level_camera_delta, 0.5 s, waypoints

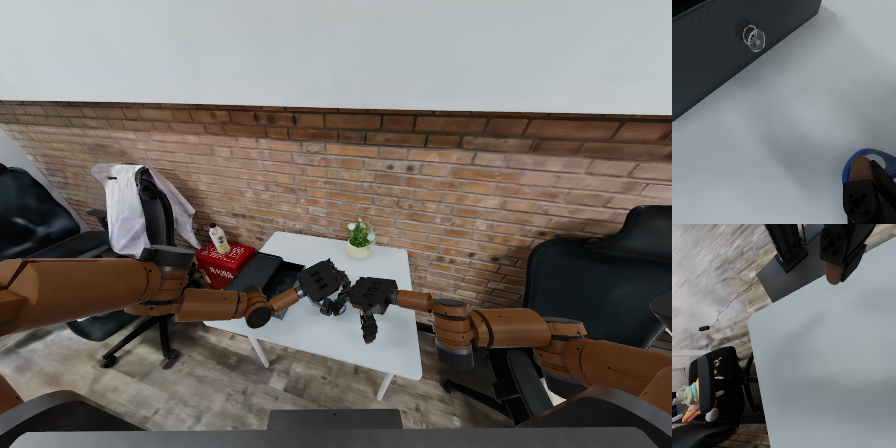R 93 672 342, 9 90 -43, 23 -44 -87, 131, tips -94 -52 164, -166 -192 134, -142 -213 126, -37 -90 44, -19 -109 34. L -5 700 481, 9 99 11, 33 -13 94, 75, tips -95 73 149, -122 149 154, -97 167 151, -37 90 42, -19 109 35. Base. Camera 720, 0 57 82, 100 0 0

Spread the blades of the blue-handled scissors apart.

R510502500501497500499i499499499m500500500r500500500l500500500 L500500500500500500499t501500500m500500500r500500500 B500500500
